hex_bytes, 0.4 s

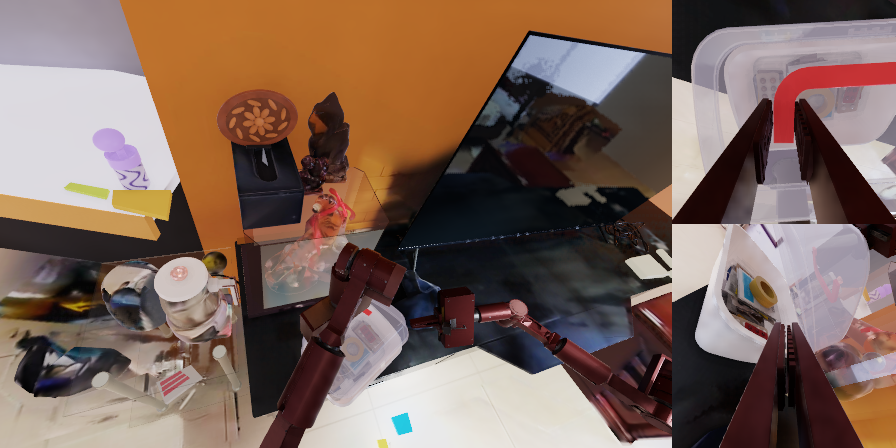R 357 723 280, -97 23 -12, -26 -78 56, 1. L 115 668 223, 10 99 -8, 80 -3 60, 14. Camera 865, 14 76 64, 98 -18 0

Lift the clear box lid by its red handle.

7AC7B9A79800800800FBF7FB7FB7FE8138127E7FFF
